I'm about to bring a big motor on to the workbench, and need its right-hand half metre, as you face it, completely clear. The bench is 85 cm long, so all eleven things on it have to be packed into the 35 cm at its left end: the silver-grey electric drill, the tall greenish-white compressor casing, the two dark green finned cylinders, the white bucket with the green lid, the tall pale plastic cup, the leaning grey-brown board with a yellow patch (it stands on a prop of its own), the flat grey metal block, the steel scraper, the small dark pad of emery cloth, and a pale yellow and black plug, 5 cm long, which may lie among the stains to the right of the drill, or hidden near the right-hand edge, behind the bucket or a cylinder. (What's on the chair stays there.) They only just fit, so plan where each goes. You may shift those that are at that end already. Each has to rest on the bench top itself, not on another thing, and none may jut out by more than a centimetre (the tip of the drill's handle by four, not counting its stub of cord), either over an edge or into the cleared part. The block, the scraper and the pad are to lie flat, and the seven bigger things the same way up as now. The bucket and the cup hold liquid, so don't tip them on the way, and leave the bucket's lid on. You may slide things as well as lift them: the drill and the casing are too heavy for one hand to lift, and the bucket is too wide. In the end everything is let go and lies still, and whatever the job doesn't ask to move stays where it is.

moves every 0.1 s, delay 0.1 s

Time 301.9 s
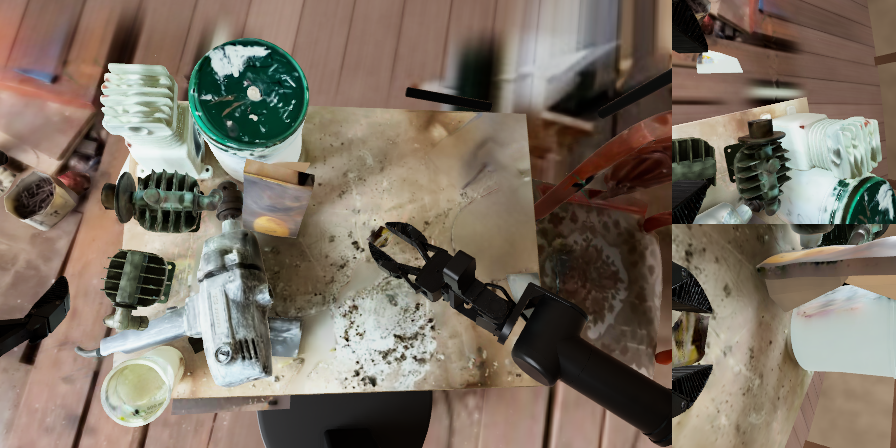C578 R538706280432546558565500576046e643640194 L413654263514575565598500479105e425542169

R467500483500494501490
R467500483500493500490
R467500483500493500490
R467499485500493500490
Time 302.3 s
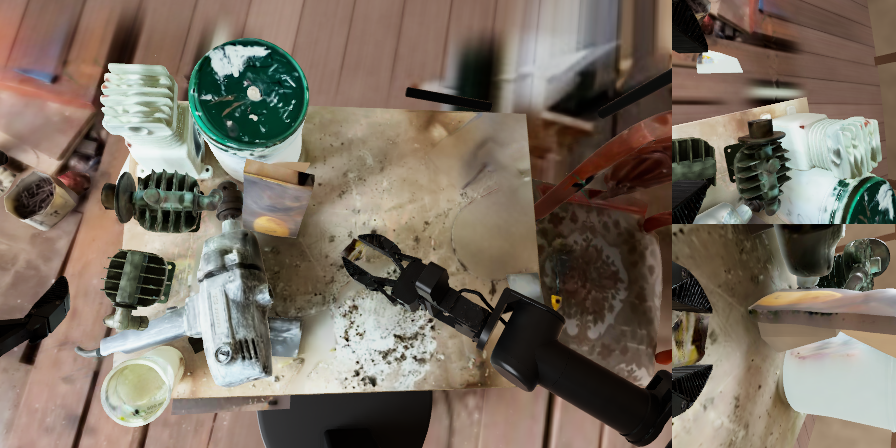C578 R525706274427545552558500581046e637643195 L413654263514575565598500479105e425542169

R467500483500493500490
R468499484500494500490e482508500
R467500483500494500490e480508499
R467500483500494501490
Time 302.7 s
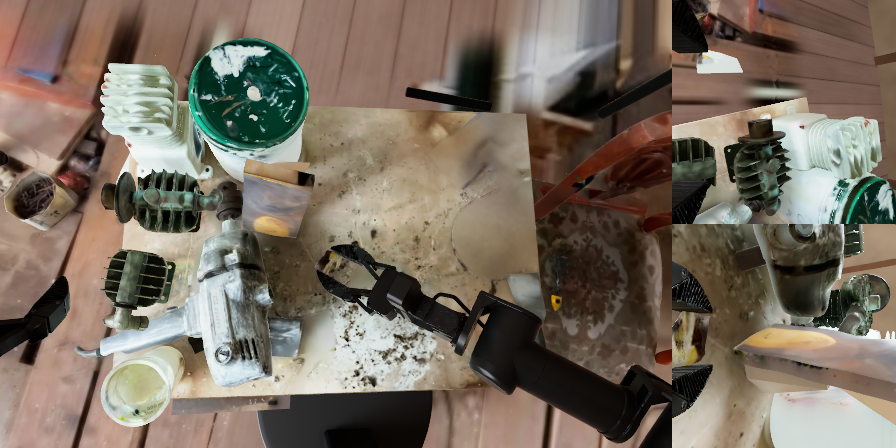C578 R512706267423545545551500586046e631646196 L413654263514575565598500479105e425542169

R468502483500493500490
R471502485500494500490
R480500491500496500490
R484503492500496500490
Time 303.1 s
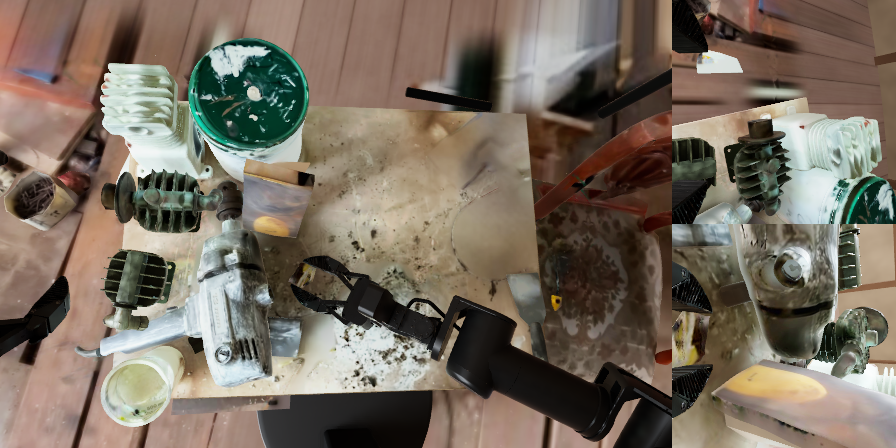C578 R502707262420545539544501590046e624648198 L413654263514575565598500479105e425542169

R485504493500497500490
R485504492500497500490
R487503494
R490502496501498500490
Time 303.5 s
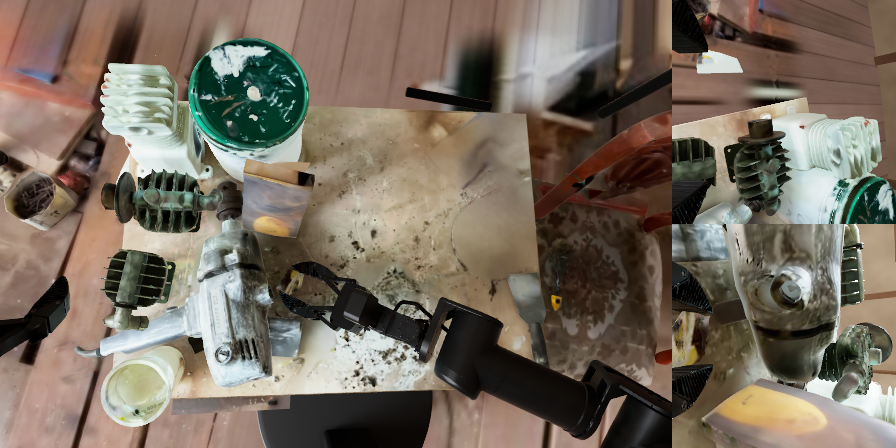C578 R496708259419546536541501591046e621649198 L413654263514575565598500479105e425542169

R494503498
R498505499
R499506499
R498505499
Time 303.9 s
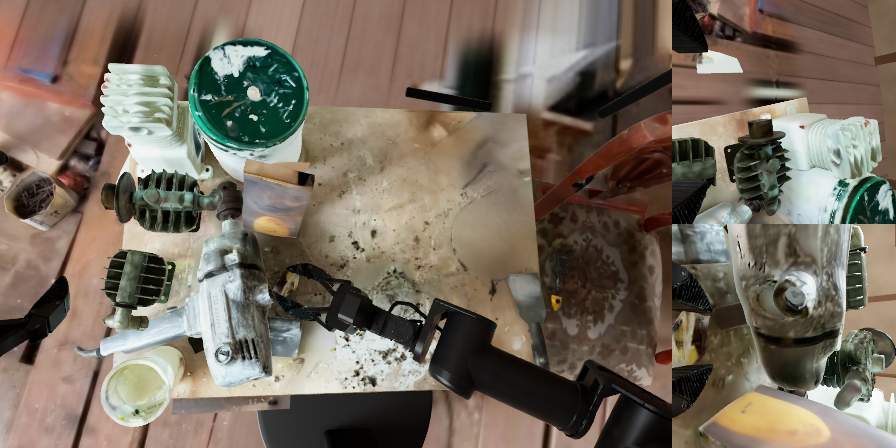C578 R495710259418545536540500591046e619649199 L413654263514575565598500479105e425542169

R498505499
R498503499
R499503498
R498502498
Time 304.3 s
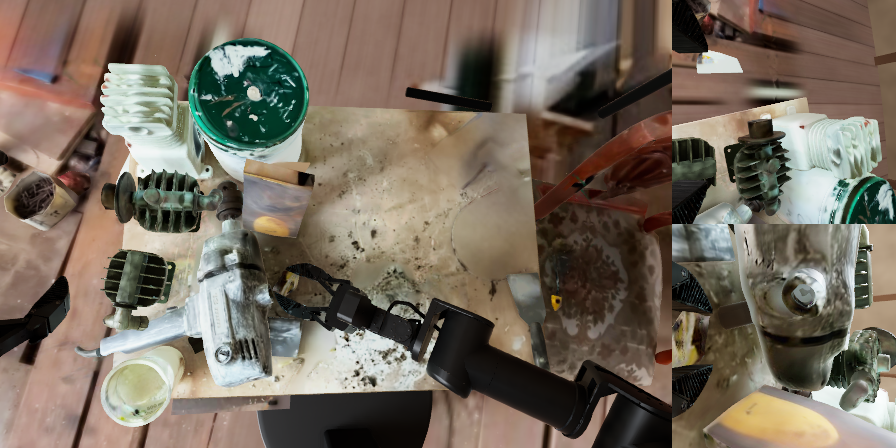C578 R495712259418545536540500591046e618649199 L413654263514575565598500479105e425542169

R499502498500499500516
R499502498499499500516
R499501499500499500513
R500501499500500500506
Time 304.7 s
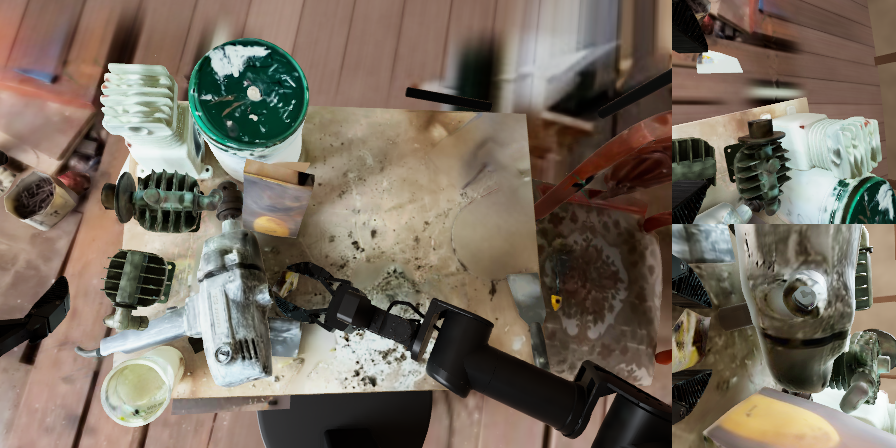C578 R495712259418545535540500592058e618649199 L413654263514575565598500479105e425542169

hold
hold
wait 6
R508489497
R517478494500502500500
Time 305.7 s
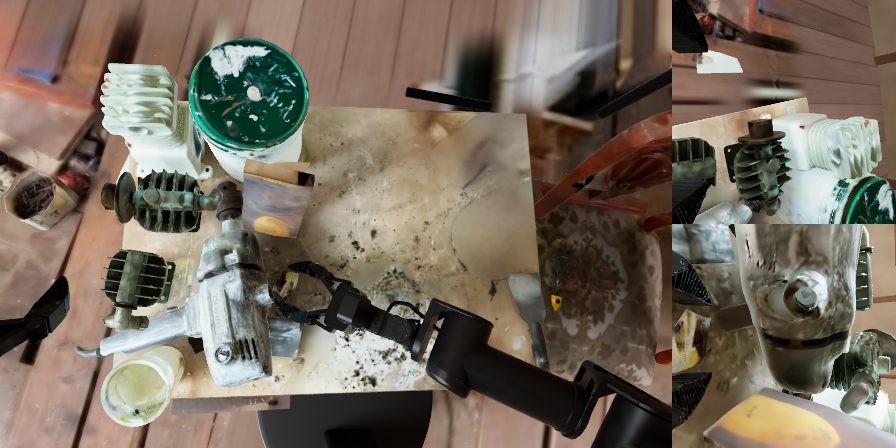C578 R496711258418546535540500592060e620649198 L413654263514575565598500479105e425542169

R525476494500504500500
R529480492500505500500
R532486491500506500500
R533490490500507501500
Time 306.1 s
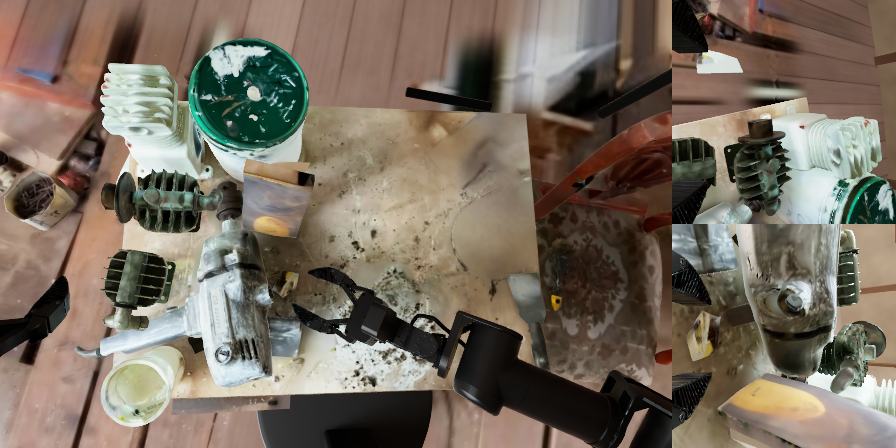C578 R507703255421546541546500589060e631646192 L413654263514575565598500479105e425542169

R534494490500508501500e525493473
R534496490500508500500e523492473
R534497490499508500500
R534497491500508501500
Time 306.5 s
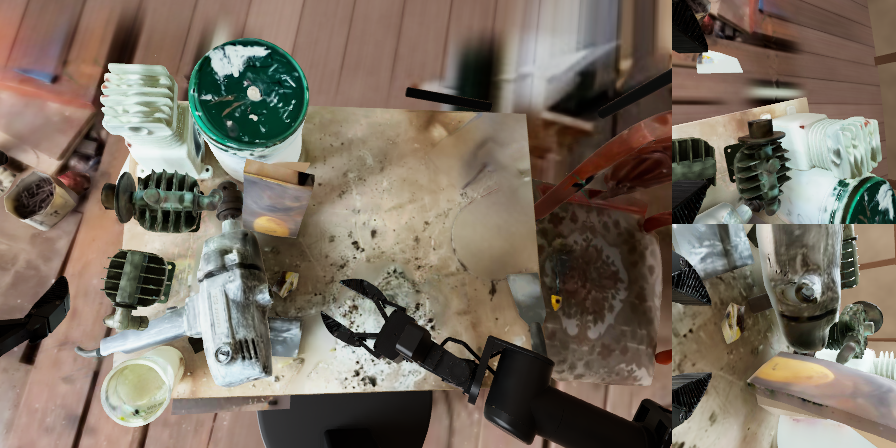C578 R521702250426546550556500583060e641643183 L413654263514575565598500479105e425542169

R535497491500508501500
R535499490499508500500
R535498491499508500500
R534498490500508500500
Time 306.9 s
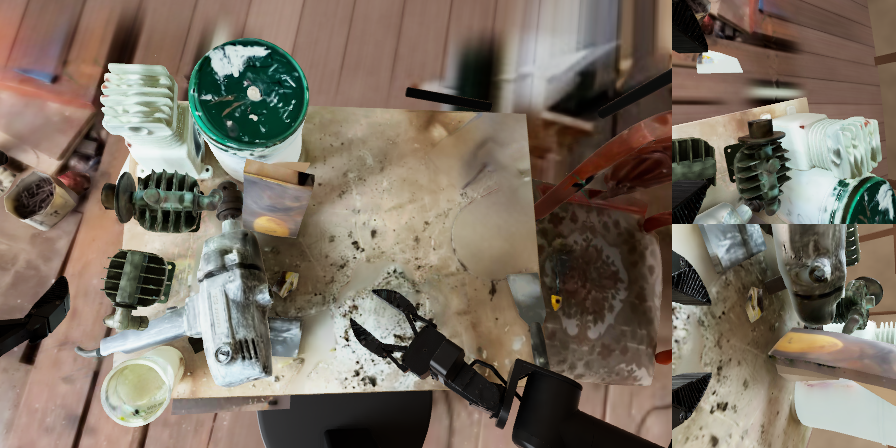C578 R535701247433545558566500575060e650637175 L413654263514575565598500479105e425542169

R534498490500508500500e516484477
R534498490500508500500e515483477
R536498490500508500500
R535499490500508500500
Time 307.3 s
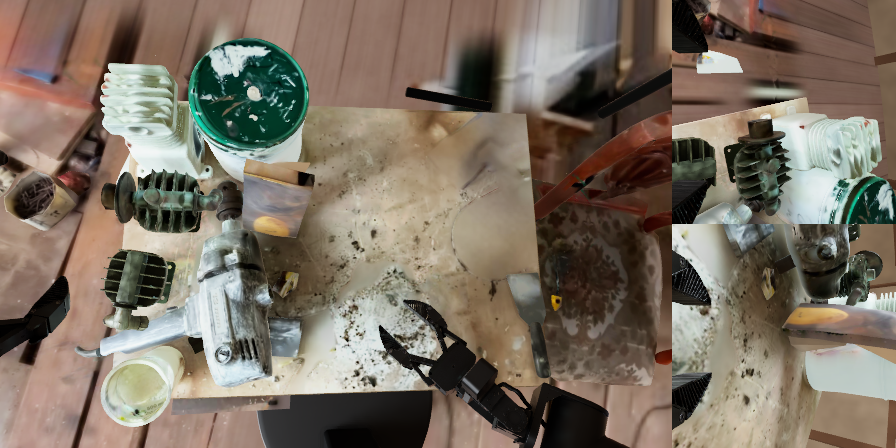C578 R549700242440545566574500567060e656630167 L413654263514575565598500479105e425542169

R535499490499508500500
R534499490499508500500
R535499491500508500500
R535499490500508500500
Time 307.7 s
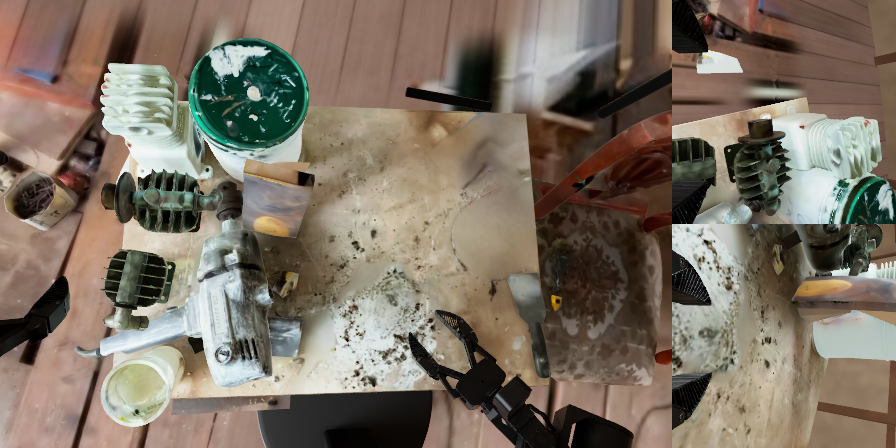C578 R563699239448545573582500558060e662623163 L413654263514575565598500479105e425542169

R536500490499508499500e509483487
R535500490499508500500e508484487
R535499490500509500500
R536501490500508499500
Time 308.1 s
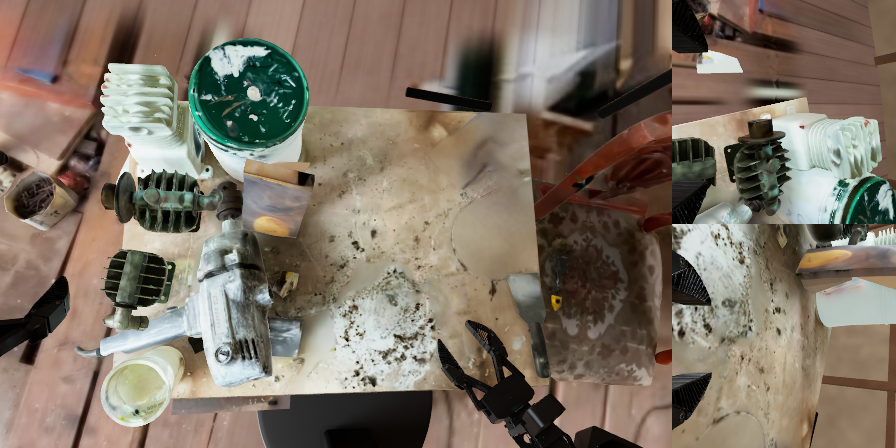C578 R578699234458545579588500547060e665616159 L413654263514575565598500479105e425542169

R535500490500508500500
R535500491500508500500
R535500490499508500500
R536500490500508499500
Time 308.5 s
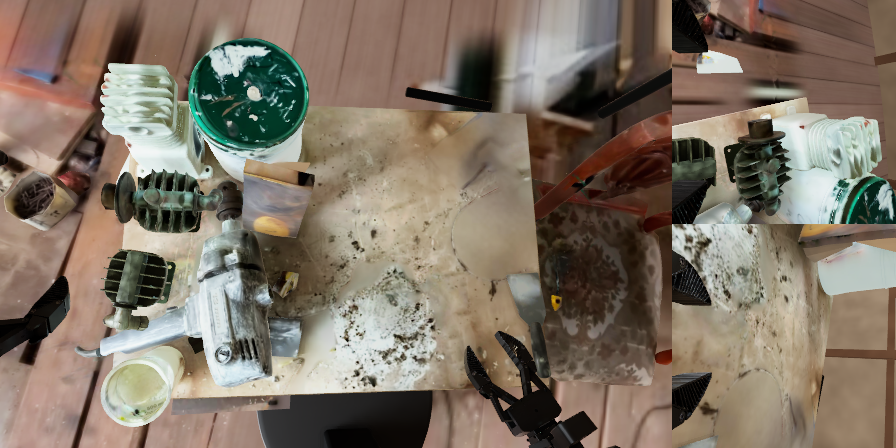C578 R592699230467545583593501537060e668611158 L413654263514575565598500479105e425542169

R535500490500508499500
R534500490500508500500
R535499491500508500500
R536500491499507500500
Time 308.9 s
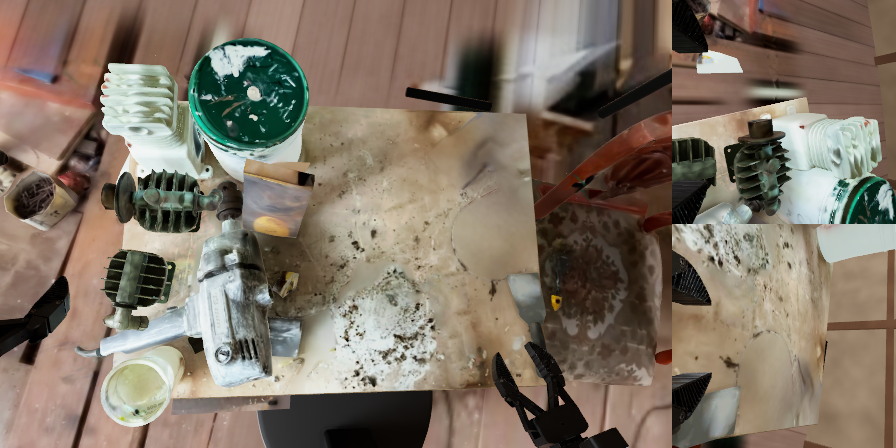C578 R606698226477545586597501525060e669607157 L413654263514575565598500479105e425542169

R521500495499504500500e501493494
R518501496500504499500e499495491
R521500496501505500500
R522500496500505500500
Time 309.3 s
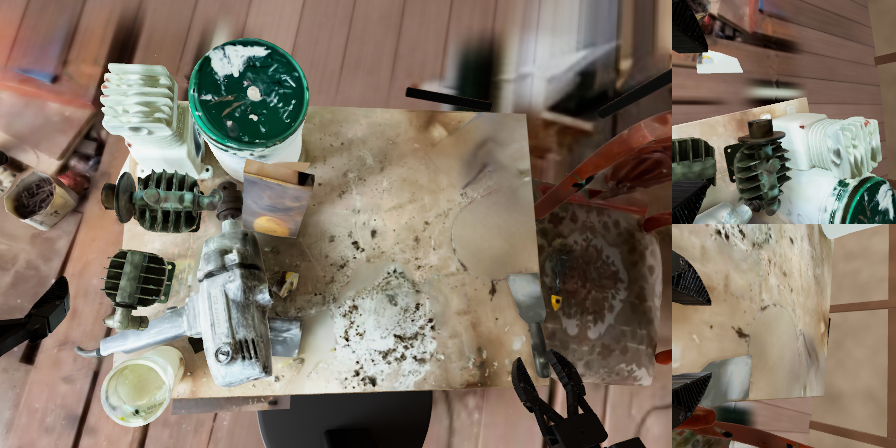C578 R615698223483545588598501519060e670604155 L413654263514575565598500479105e425542169

R514500498500503499500
R510501499500502500500
R511502500500503500500
R511502500
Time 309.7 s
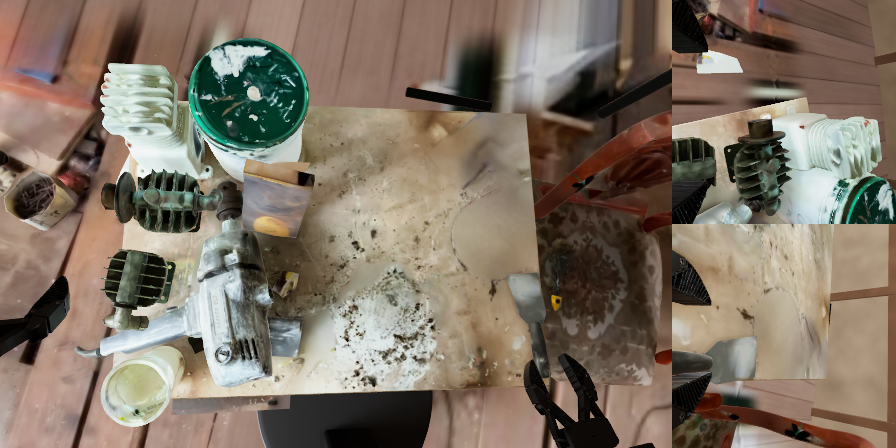C578 R620699222487546588599500515060e670604155 L413654263514575565598500479105e425542169

R509501501501502500500
R507501501
R505501501500501500500
R506501501
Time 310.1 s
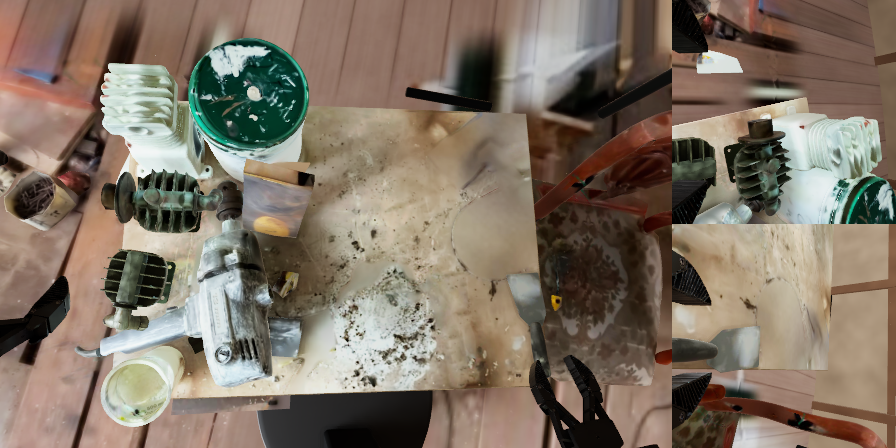C578 R623700222489546588599500512060e670604154 L413654263514575565598500479105e425542169

R506500501500502500500
R506501501
R504500502
R502500502
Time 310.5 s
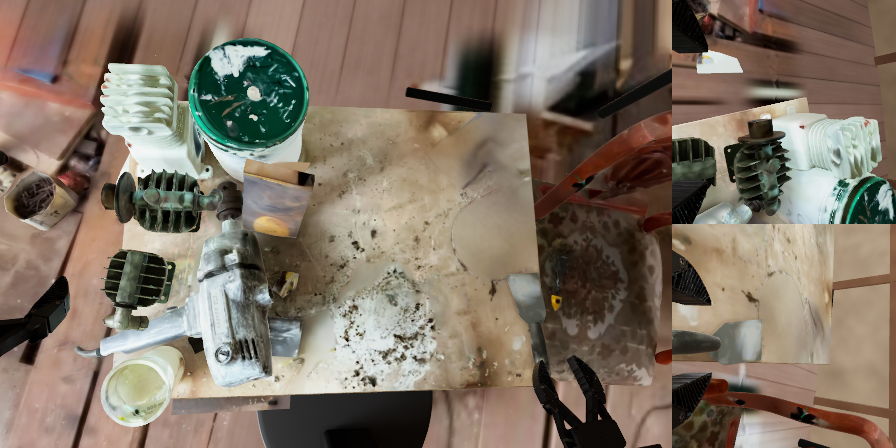C578 R625700221491546588599500511060e670604154 L413654263514575565598500479105e425542169

R500499502
R500499502
R500499502
R500499502
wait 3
R500508506
R499517511
R500522514501499500500
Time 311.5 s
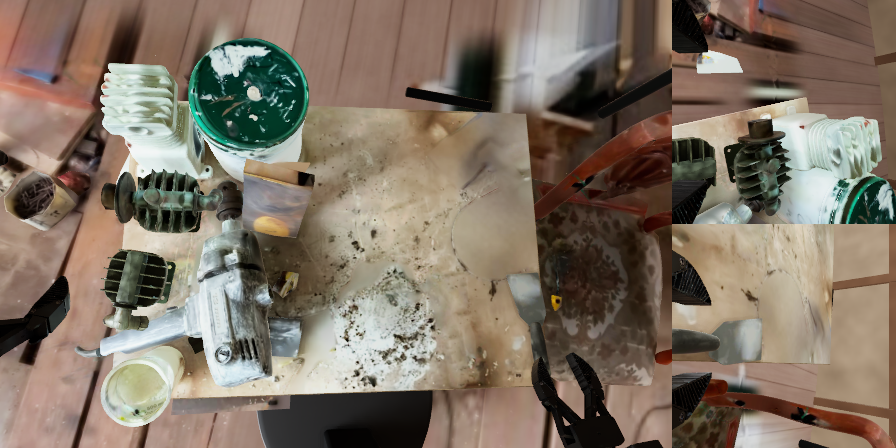C578 R625703224490546588599500511060e668606153 L413654263514575565598500479105e425542169

R499522514
R501514509
R500509506
R500511505
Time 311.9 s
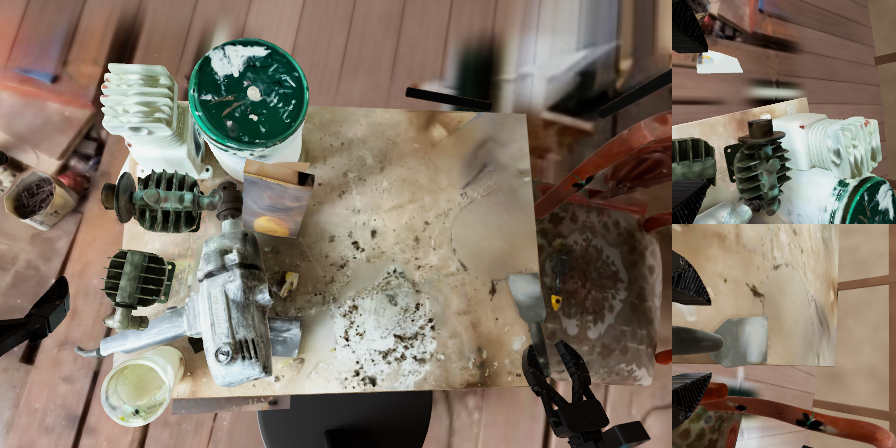C578 R625709228489545589599501512060e665612152 L413654263514575565598500479105e425542169

R500509504
R500505502
R500503500499500500460
R500502499499500500460
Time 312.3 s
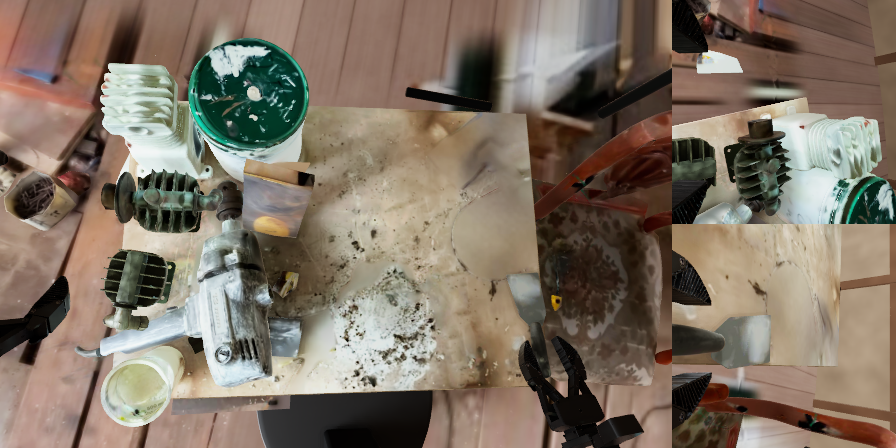C578 R625711229490545589599501511051e664614152 L413654263514575565598500479105e425542169

R499501499500499499460
R499501499500499499464
R501501500500500500464
R501501500500500500464
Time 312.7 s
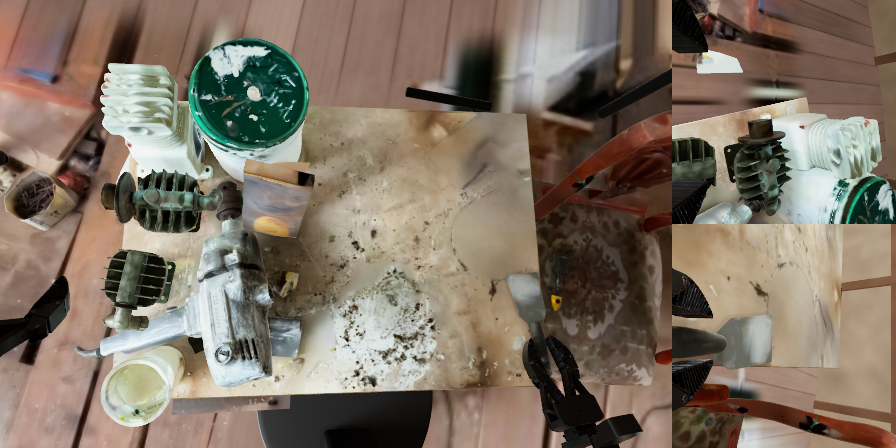C578 R624711229489545589599501512037e664613152 L413654263514575565598500479105e425542169

R500496500
R500492499
R499484499
R499480500
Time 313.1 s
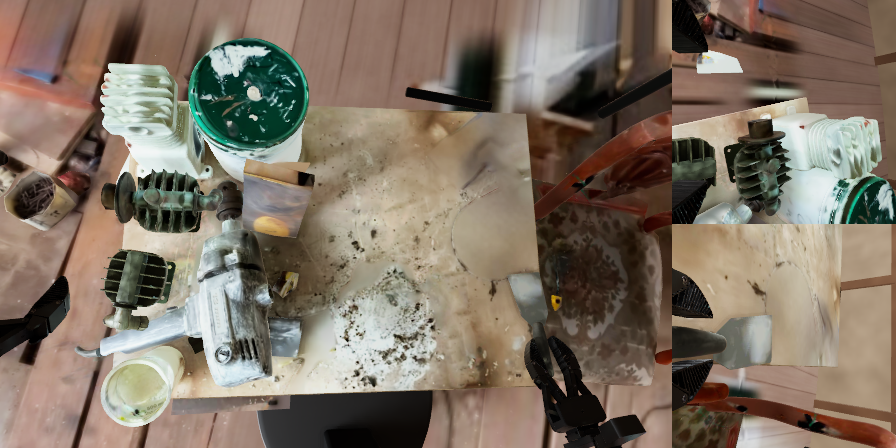C578 R625708229490545589599500512037e666612153 L413654263514575565598500479105e425542169

R498486500
R499495500
hold
hold
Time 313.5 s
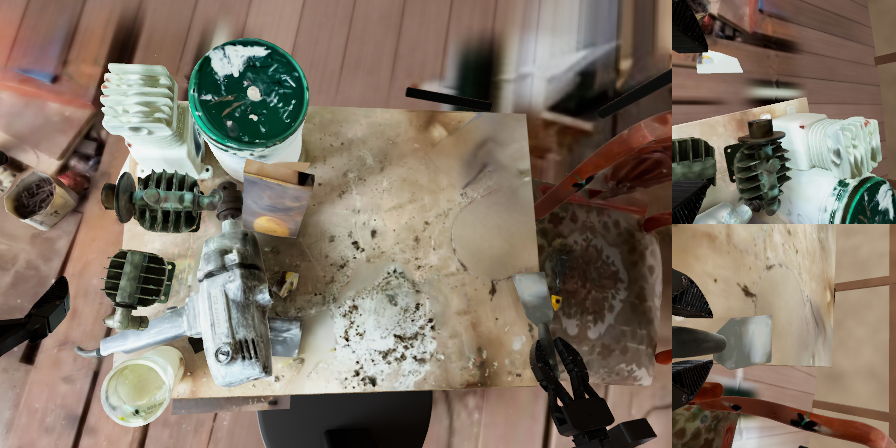C578 R625705229489545589599500512037e668609154 L413654263514575565598500479105e425542169

hold
R487499499500497500490
R474499497500494500490
R467498496500492501490
R465498496500491501490
R464498496500491500490
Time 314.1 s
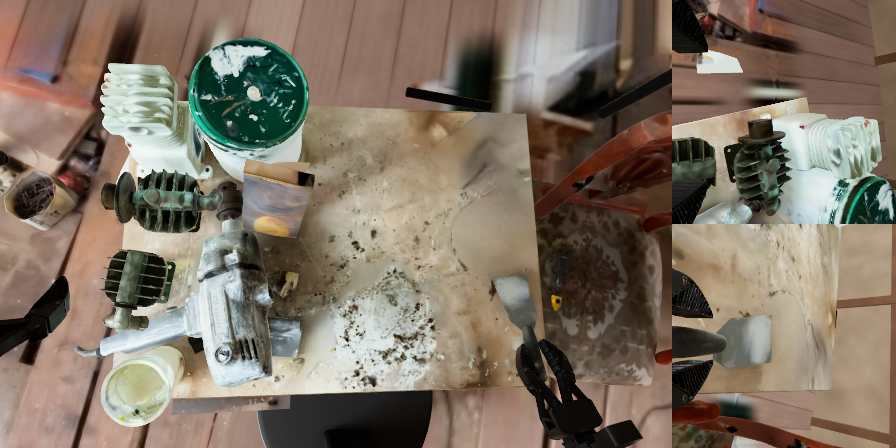C578 R613705227480546587597500523037e667610154 L413654263514575565598500479105e425542169

R464498496500491500490
R464498496501491501490
R464498497501491501490e494506493
R465498496500491501490e494506493
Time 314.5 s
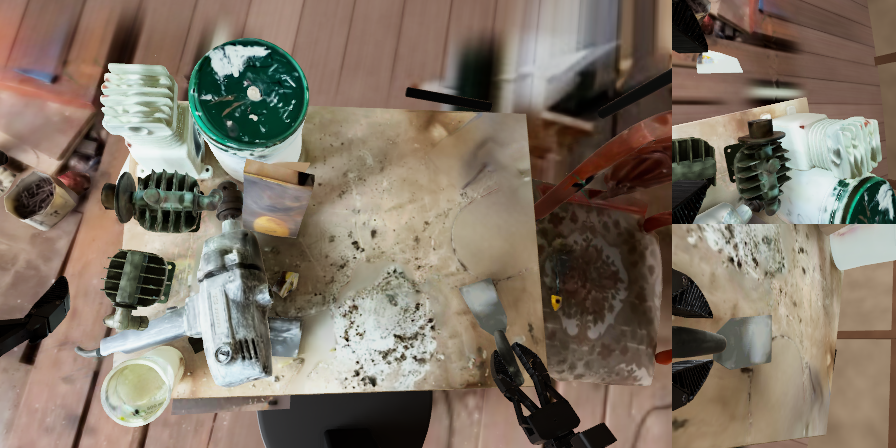C578 R598705226468546583593500536037e666612154 L413654263514575565598500479105e425542169

R466497497500492501490
R466498496500491500490
R464497497500491501490
R464497497501491501490
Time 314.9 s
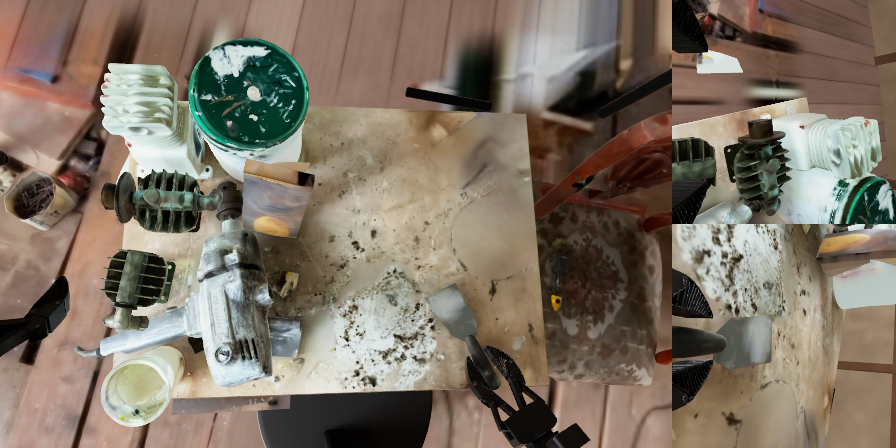C578 R585705224458546578588500548037e664614153 L413654263514575565598500479105e425542169

R464497496501491501490
R464497496500491501490
R464497497500491501490
R464496497501491501490e491510495
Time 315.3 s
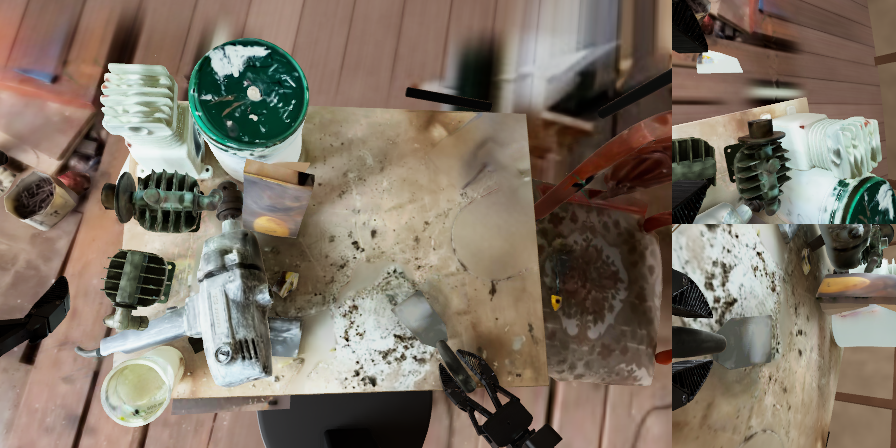C578 R570705222447546572581500559037e662618153 L413654263514575565598500479105e425542169

R464497497501490500490e490511495
R465497497500491500490
R466496498500491501490
R464496497501491501490
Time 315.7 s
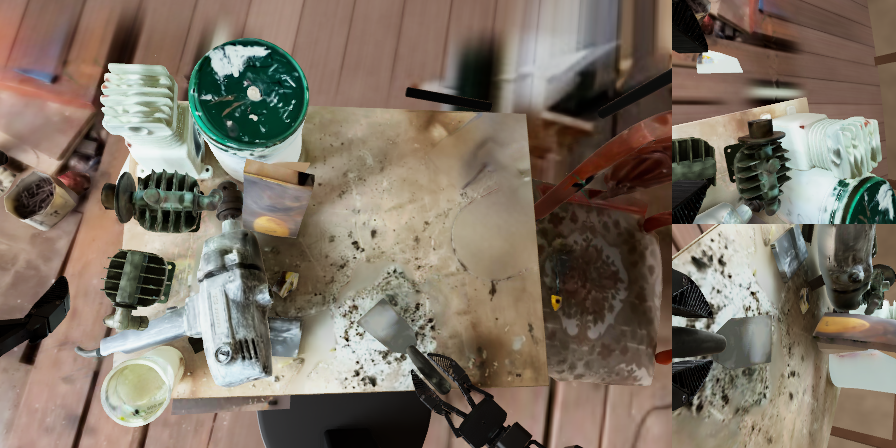C578 R556704220438546563572501570037e658622152 L413654263514575565598500479105e425542169

R464497497501491501490
R463496496500491501490
R464496497500491501490
R464496497501491501490
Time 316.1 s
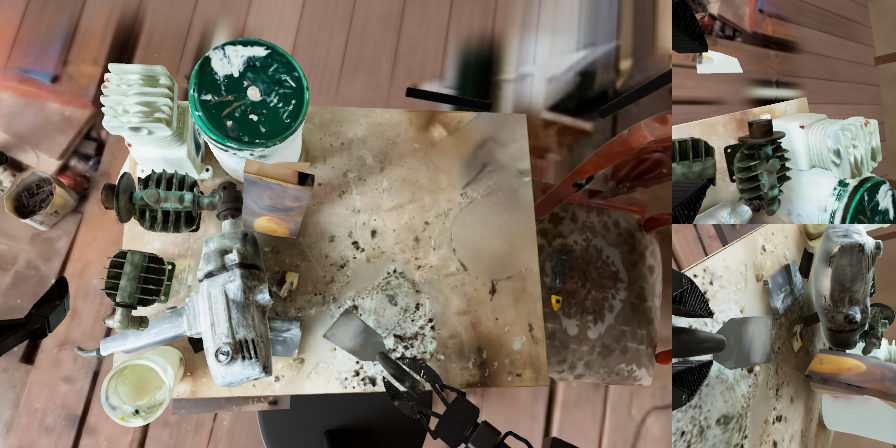C578 R542704218430546554562501579037e653628153 L413654263514575565598500479105e425542169

R464496497501491501490e482516499
R464496497500491501490e481516500
R465496498500492501490
R465496498501491501490
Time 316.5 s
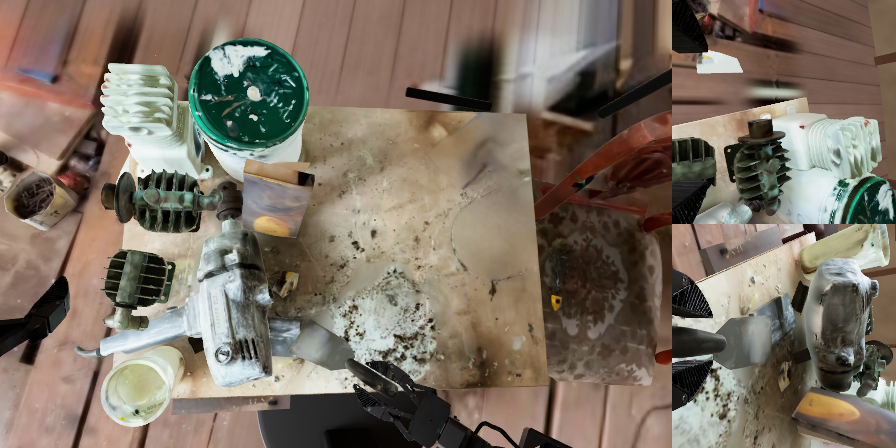C578 R528704216423546545551501586037e646634155 L413654263514575565598500479105e425542169

R464497496501491501490
R464498497501491500490
R464497496500491500490
R464496497500491501490
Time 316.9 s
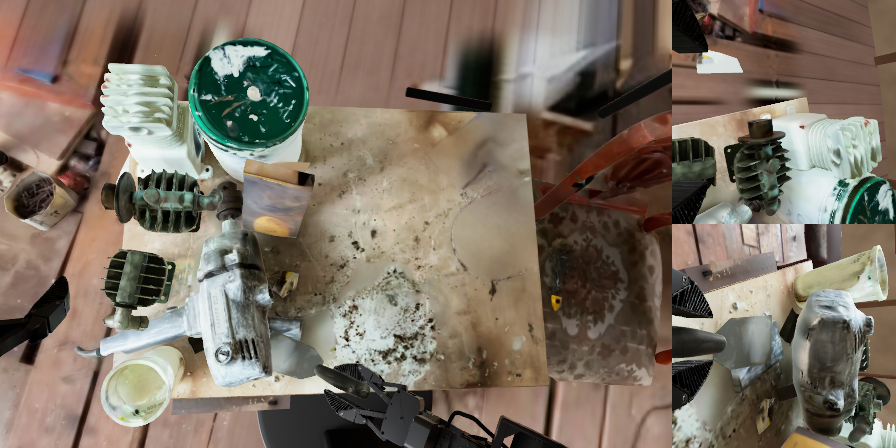C578 R514703214418546534539501592037e639641159 L413654263514575565598500479105e425542169

R464497496501491501490
R465499496501491500490e474514509
R465499496500491500490e473513509
R465501497500491501490
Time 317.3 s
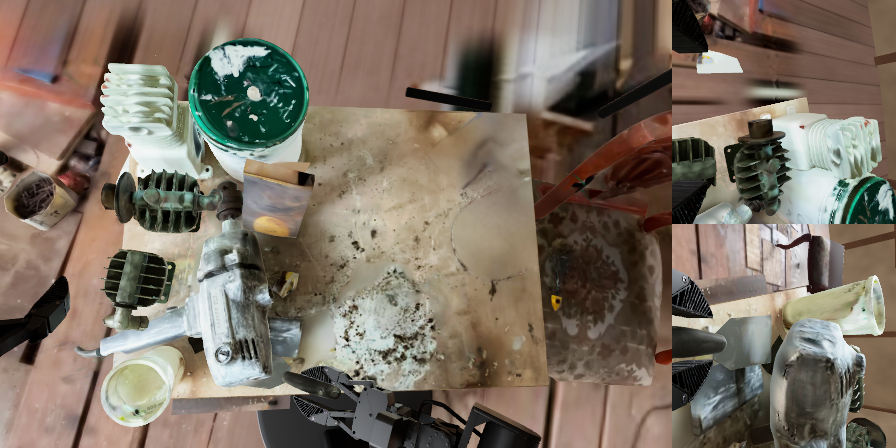C578 R500703212414546523527501596037e630646163 L413654263514575565598500479105e425542169

R468503497501492501490
R479503498501495500490
R484504498500496500490
R485508498500496500490
